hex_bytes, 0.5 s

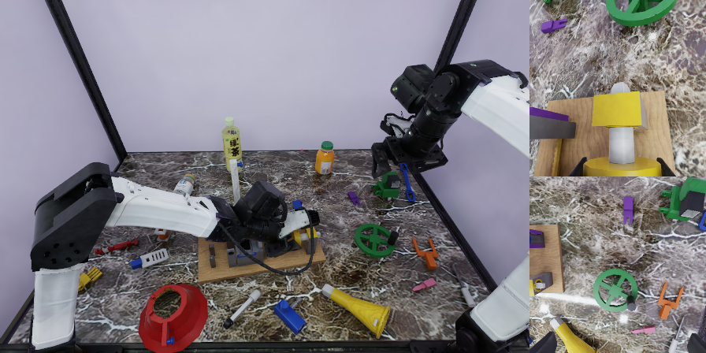R 295 401 480, -4 96 27, 99 1 14, 96. L 69 580 430, 67 68 31, 18 25 -95, 50. Camera 653, -1 65 76, 100 1 0

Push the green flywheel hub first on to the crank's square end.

80080080080080080000082A8038328008008009B8
